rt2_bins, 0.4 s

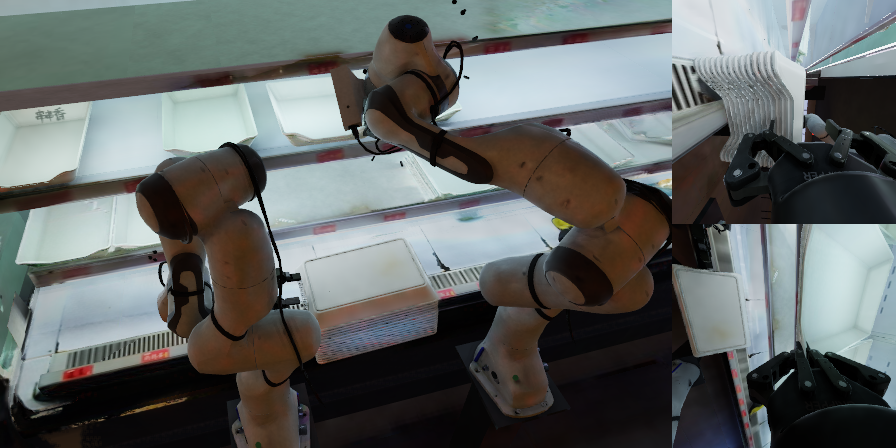R 370 -28 553, 50 2 -87, 87 -2 50, 7. L 242 180 189, -1 -100 -9, 0 -9 100, 88. Camera -560 295 1135, 72 -19 -67, -26 -97 0

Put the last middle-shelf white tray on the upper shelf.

0 169 129 112 128 122 128 255 128 128 128 128 128 128 2
